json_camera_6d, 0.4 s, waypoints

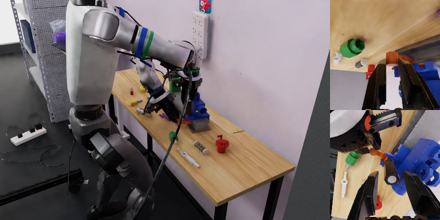R 82 -32 1035, -6 85 53, 64 -37 67, 37. L 41 32 1058, 55 81 18, 39 -45 81, 17. Camera 585, 0 -88 -48
{"right": {"position": [0.082, -0.032, 1.035], "rotation": [-0.769, -0.374, 0.518, 0.637, -0.374, 0.674], "gripper": 0.037}, "left": {"position": [0.041, 0.032, 1.058], "rotation": [-0.735, 0.375, 0.565, 0.391, -0.446, 0.805], "gripper": 0.017}}

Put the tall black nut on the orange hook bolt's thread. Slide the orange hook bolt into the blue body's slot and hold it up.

{"right": {"position": [0.084, -0.032, 1.033], "rotation": [-0.992, -0.100, 0.074, 0.113, -0.479, 0.871], "gripper": 0.038}, "left": {"position": [0.041, 0.032, 1.058], "rotation": [-0.735, 0.375, 0.565, 0.391, -0.446, 0.805], "gripper": 0.000}}
